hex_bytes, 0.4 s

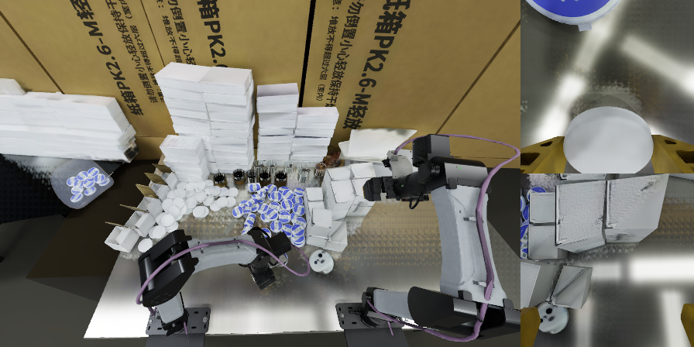R 362 519 372, -2 88 47, 100 1 2, 94. L -25 800 225, 0 100 -2, 51 -1 -86, 54. Camera 826, -2 75 66, 100 3 0

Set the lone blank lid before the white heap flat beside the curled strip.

8008008008008008000007F27FB7F87FB7D17F8474
